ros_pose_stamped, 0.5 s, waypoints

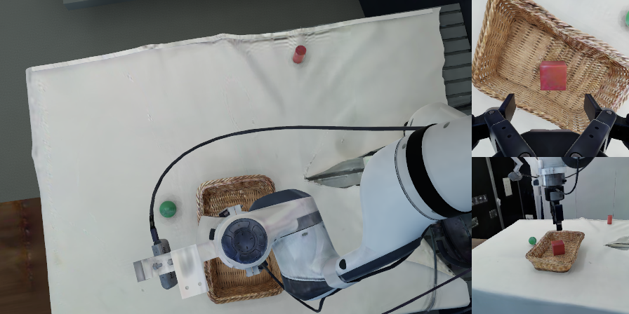R 435 81 140, -1 1 -100, 42 -91 -2, 88. Camera 453 56 1161, -3 -16 -99, -99 17 1
pose: {position: {x: 0.4349, y: 0.0807, z: 0.1395}, orientation: {x: -0.976, y: -0.216, z: 0.003, w: 0.008}}
gripper: {position: 0.0880}

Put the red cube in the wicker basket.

pose: {position: {x: 0.4356, y: 0.0779, z: 0.1436}, orientation: {x: -0.976, y: -0.217, z: 0.002, w: 0.000}}
gripper: {position: 0.0877}
